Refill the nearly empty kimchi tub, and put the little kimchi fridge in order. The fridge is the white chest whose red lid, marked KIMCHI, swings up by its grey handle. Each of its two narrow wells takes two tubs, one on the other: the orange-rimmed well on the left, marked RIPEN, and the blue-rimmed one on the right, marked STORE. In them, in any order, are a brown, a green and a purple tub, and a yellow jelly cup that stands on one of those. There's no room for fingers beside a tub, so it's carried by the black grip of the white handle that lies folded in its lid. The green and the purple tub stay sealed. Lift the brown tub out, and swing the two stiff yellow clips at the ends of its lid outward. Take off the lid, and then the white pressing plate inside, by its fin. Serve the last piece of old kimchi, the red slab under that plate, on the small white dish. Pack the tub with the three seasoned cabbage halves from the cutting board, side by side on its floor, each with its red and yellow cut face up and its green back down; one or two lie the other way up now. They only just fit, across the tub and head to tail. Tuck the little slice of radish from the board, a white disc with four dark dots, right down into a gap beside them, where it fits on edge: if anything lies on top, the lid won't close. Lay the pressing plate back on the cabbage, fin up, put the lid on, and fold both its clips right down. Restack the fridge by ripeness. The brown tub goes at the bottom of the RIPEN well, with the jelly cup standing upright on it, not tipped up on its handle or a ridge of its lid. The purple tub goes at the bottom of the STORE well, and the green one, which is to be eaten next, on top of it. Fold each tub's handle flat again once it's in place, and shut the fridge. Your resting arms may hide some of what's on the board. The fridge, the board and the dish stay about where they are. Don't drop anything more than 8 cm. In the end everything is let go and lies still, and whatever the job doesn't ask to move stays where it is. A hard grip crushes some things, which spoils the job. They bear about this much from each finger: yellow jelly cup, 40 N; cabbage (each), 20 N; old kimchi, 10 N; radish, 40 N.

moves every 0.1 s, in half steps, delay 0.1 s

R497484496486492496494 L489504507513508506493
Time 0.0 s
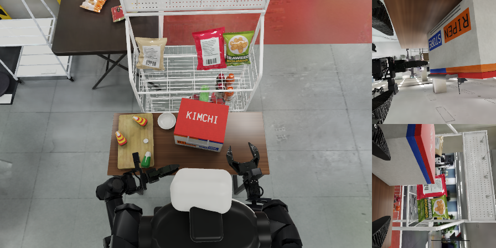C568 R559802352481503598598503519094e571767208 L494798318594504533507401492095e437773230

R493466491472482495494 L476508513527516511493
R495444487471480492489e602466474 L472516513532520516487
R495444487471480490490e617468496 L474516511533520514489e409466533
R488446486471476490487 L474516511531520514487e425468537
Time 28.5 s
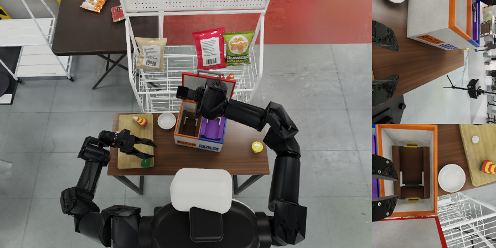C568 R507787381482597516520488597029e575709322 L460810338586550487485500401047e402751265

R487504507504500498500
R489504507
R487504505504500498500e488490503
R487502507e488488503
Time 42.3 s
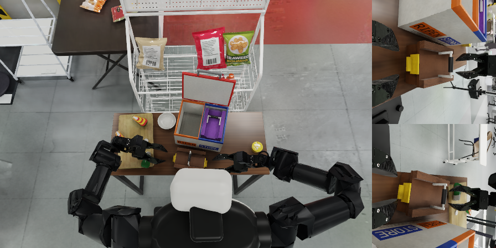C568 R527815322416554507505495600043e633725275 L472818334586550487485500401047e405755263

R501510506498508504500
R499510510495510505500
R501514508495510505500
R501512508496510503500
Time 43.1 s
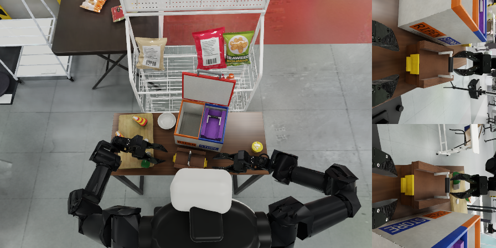C568 R527818325415550514516500599043e632728276 L472818334586550487485500401047e405756263

hold
R488508497 L516504498
R478514495 L527508495500502500500
R479516493 L529506491
R485516494 L523506495
R488514497 L519506494
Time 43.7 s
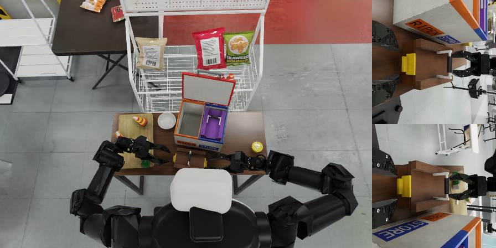C568 R524820325415550514516500599043e630730277 L477820333585550487485500401047e407757263

R488510499 L517508494
R492508499 L513506495
R492508499 L510506497
R492510499 L510506497
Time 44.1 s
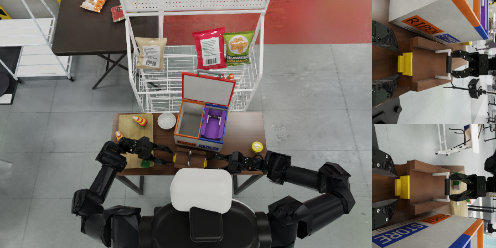C568 R521821325415550514516500599043e629731278 L480821333585550487484500401047e408757263

R488510499 L513508495
R494508499 L508506497
R498504498500500502460 L504502497498502500460
R502504498500500500460 L500502498498502500460
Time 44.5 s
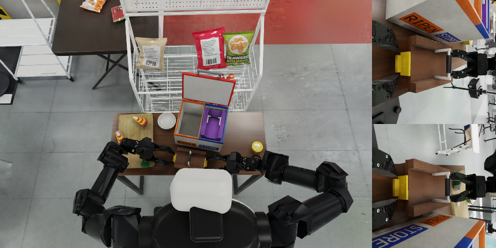C568 R519823325414550514516500599039e628733279 L481822332585550486484500401042e409758263

R500504498500500500465 L500500500500500500462
R500504498500500500469 L500500502500500500469
R500504498500500500469 L500500500500500500469
R500504498498500500469 L500500500500500500469
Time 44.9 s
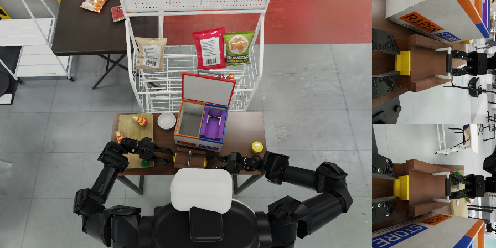C568 R520823325414549514516500599032e628732279 L481822332585550486483500401032e408758263

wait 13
R504502497498500482490 L496498502502500516490
R508500497494498465490 L494498501506500533490
R508498497493498461490 L492496501507500539490
R510496497495500461490 L492496501507500539490
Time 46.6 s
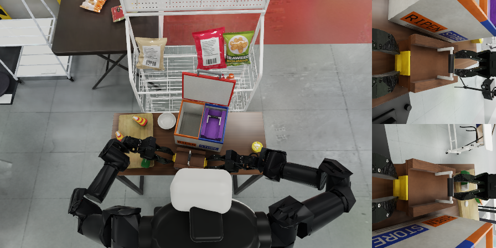C568 R520823325423562512516500599032e629729281 L481822332577563487484499401032e405755262

R510494497495500461490 L492494501507502539490
R510494497495498461490 L492494501507502539490
R508494497495498459490 L492494501507502539490
R508492499493498459490 L492492501507502539490
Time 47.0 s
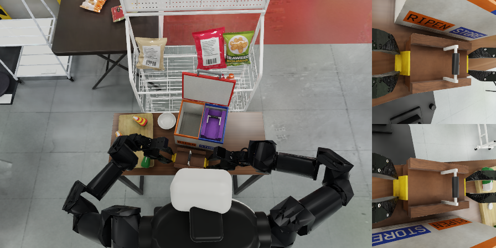C568 R522822325444582509516500599032e625725290 L479821333556583491484500401032e402751265

R506492499493498461490 L492492501505502539490
R506492501495500461490e428514564 L494492501505500539490
R506492503494500463490e418516561 L494492501507500539490
R504492502494500465490 L494492501508500537490
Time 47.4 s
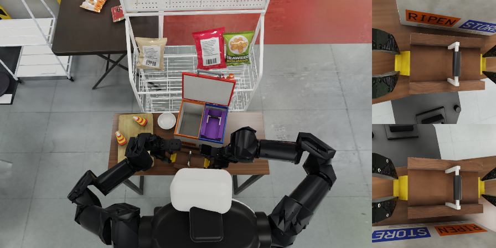C568 R524821324471595505516500599032e612725303 L478820332530595495484500401032e405751272

R502494504496500479490 L498494504504500521490
R500498504 L500498504501502506490
hold
hold
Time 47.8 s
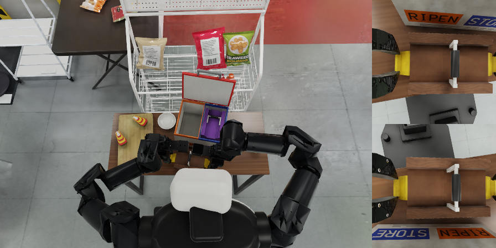C568 R524820324483598503516500599032e602727309 L477819333518598497484500401032e408750278

hold
R500488502 L498488502
R500478502 L498478500
R500464504 L500464502
R502454504e504450515 L502454502
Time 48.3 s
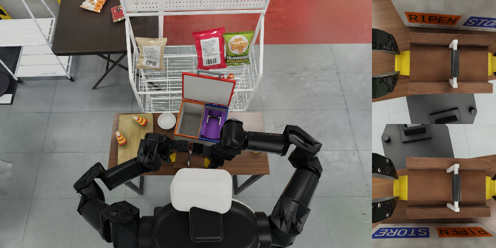C568 R524817324483599502516501599032e603725310 L477816332517598497483500401032e408749279

R520462504e521440507 L520464502e502476532
R540476505 L538478501e515480542
R559492495 L557488495
R569500492 L569496492
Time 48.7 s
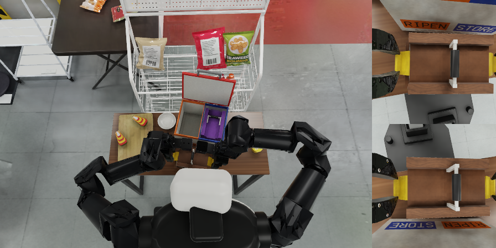C568 R529811324482598503516500599032e607717309 L483810332517598497484500401032e410746285

R574502489e561466459 L576500489
R549500492e539468475 L549500492
R549500494 L549500494e536490535
R561500493 L561502493e549490542
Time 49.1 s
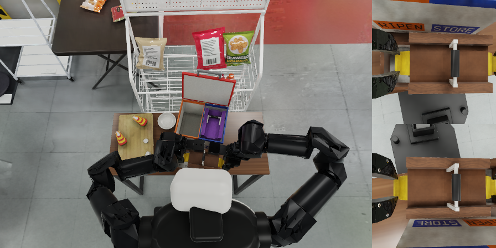C568 R542812323483598502516500599032e618712302 L495810331517598497484500401032e419748291

R572500489 L574500491
R547500492 L549500494
R547502492 L549500492
R561500493 L561500491
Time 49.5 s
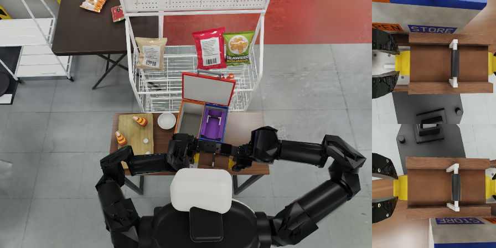C568 R554812322483598503516500599032e627709292 L507811330517598498484500401032e429747298

R572502487 L574500489
R548502490 L549500492
R548504490 L547504492
R559506493 L559508493
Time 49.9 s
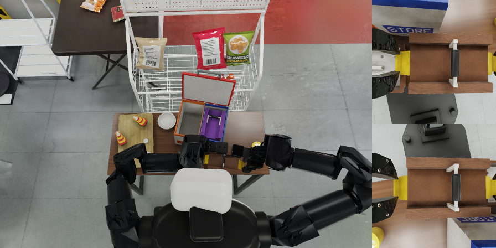C568 R566812320483598503516500599032e634707281 L519811328517598497483500401032e441748301

R570510486 L572510489
R546508489 L547506492
R523526491 L525526493
R512540497 L514542498
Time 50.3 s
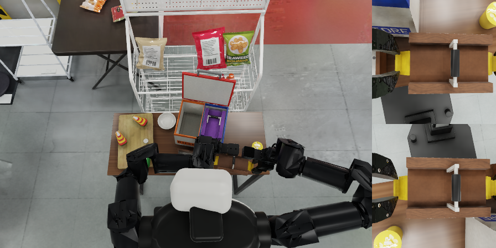C568 R577815319483598503516499599032e638707271 L530814328517598498483501401032e451750301

R509534493 L509534493
R503530494 L503526494
R500530498 L502528498
R500528496 L500528496
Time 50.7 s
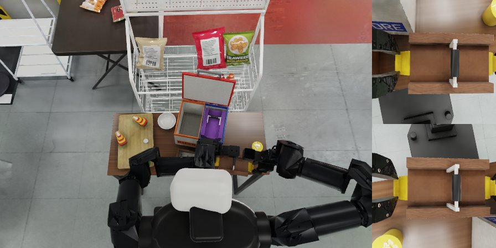C568 R578821319483598503516500599032e638708271 L532820327517598498483501401032e453753298

R500522496 L500522496
R498518498 L500518498
R498518498 L500516498
R498510498 L500508498
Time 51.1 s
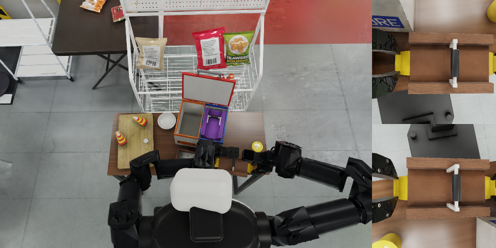C568 R579825319483598503516500599032e637709273 L532824327517598498483501401032e453755296

R500510496 L500508496
R500514498 L500512498
R500516498 L500514498
R500510498500500500517 L500508498498498500517
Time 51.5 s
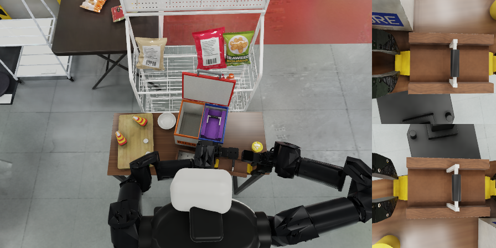C568 R578827319483598503516500599032e637710274 L532827327517598498483501401032e453756295

R500504498500500500517 L500502498498498500517
R498500498500500500515 L500500498498500500515
R498500498500500500508 L500500496498500500507
hold
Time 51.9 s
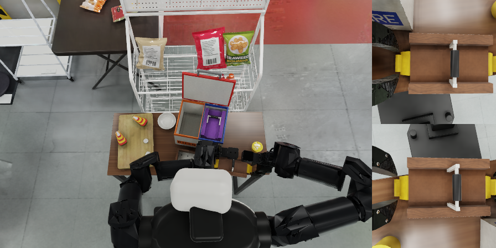C568 R579828319483599503516500599046e637710275 L532827327517598497483500401046e453756295

R496500498
R496500498
hold
hold
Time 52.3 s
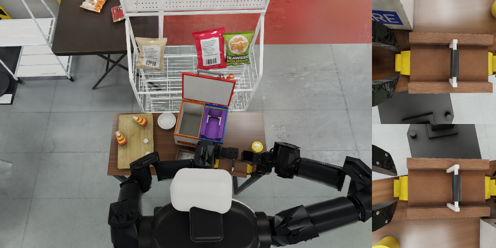C568 R578828319483598503516500599047e637709273 L532827327517598497484500401047e452755296

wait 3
R514468498 L482464502
R529434495 L465428506
R520450504 L452426516505500505491
R503482506 L448440514505500509491
R500498502 L453452508503500508492
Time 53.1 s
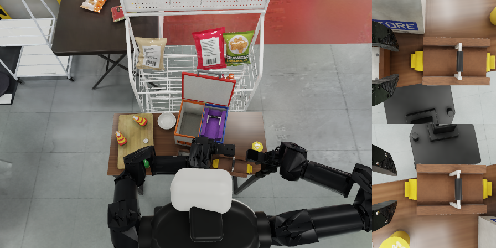C568 R582820318483598503516500599047e639708267 L525815327516599496484499401043e447750300

R502498502 L442470511505500507485
L434486510503500508488
L435494506501500508491
L461494505
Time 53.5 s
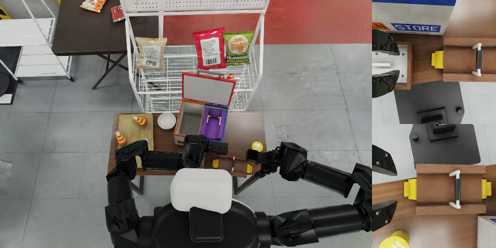C568 R582820318483598503516500599047e639708267 L513810328510599497484499401029e439743304

L467500504502500504500e475480505
L467504504e475482505
L467502506502500504500
L473504503
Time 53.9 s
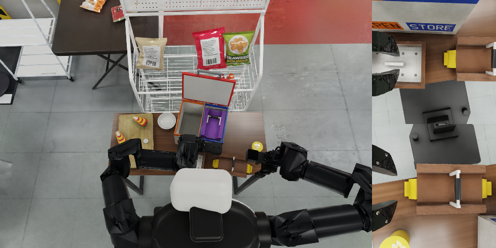C568 R582820318483598503516500599047e639708267 L506810328508600498484499401027e434740305

L480504502
L482504502
L484502502502500502500
L484502502
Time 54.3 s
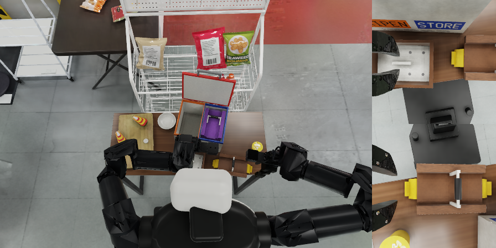C568 R582820318483598503516500599047e639708267 L503811328507600498484499401027e431740304

L484502502
L488502503
L494502501
hold
